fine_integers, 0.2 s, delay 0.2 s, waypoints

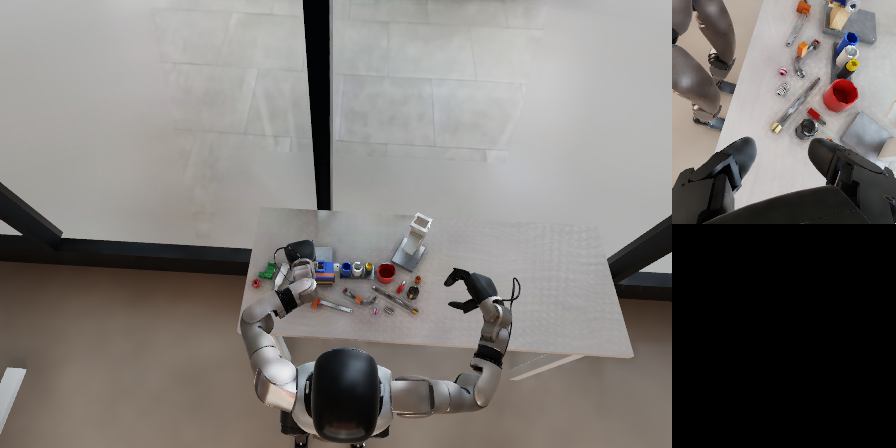R 289 -282 190, 0 64 -77, 97 19 16, 41, tips -13 58 129, -14 108 127, -47 42 59. L 376 110 133, 2 -19 -98, 100 8 1, 17, tips 5 72 123, 6 95 129, 45 42 56. Camera -99 14 1254, 48 3 -88, 6 -100 1
28937,-28185,18969,-16059,-20683,-7461,4140,-1286,5775,12922,-1433,10770,12708,-4739,4195,5903,37595,11021,13320,20333,21909,-1929,1693,521,7193,12272,643,9536,12909,4507,4182,5557

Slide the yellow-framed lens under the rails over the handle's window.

28970,-28207,19022,-16064,-20689,-7461,3903,-1299,5693,12932,-1453,10845,12718,-4739,4195,5902,37706,9629,13301,20370,21977,-1956,0,519,7204,12265,654,9582,12926,4507,4183,5554
